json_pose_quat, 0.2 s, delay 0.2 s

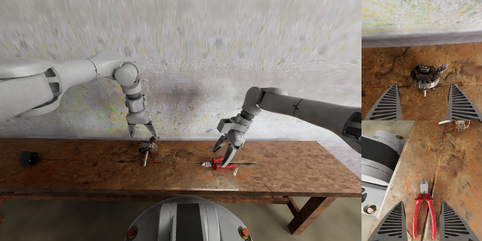R 394 -161 67, -8 37 -93, 98 22 0, 91. L 466 217 141, 12 -1 -99, -7 -100 0, 119. Base. Camera -121 21 613, 84 1 -54, 0 -100 -1
{"right": {"position": [0.394, -0.161, 0.067], "rotation": [0.151, -0.613, -0.766, -0.120], "gripper": 0.091}, "left": {"position": [0.466, 0.217, 0.141], "rotation": [0.001, 0.998, -0.033, 0.061], "gripper": 0.119}, "base": [0.000, 0.000, 0.000]}

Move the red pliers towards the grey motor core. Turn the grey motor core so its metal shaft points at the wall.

{"right": {"rotation": [0.150, -0.614, -0.766, -0.120]}, "base": [0.005, -0.001, 0.000]}
